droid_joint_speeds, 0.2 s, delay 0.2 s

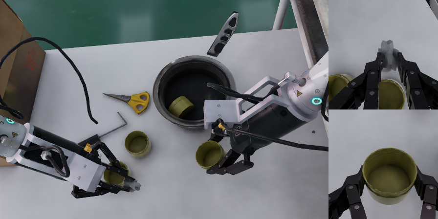R joints 103 -66 -114 56 -43 -52 6, 336 4 94, -15 57 -81, 99 6 -13, 62. L joints -72 34 62 -63 74 72 30, 273 188 92, -8 -56 -82, -92 36 -16, 21. Camera 149 -2 701, 44 17 -88, 8 -99 -15

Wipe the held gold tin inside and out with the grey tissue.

[0.00, 0.00, 0.00, 0.00, 0.00, 0.00, 0.00, 0.49, 0.49, -0.17, -0.10, 0.43, -0.34, -0.18, 0.06, 0.90]
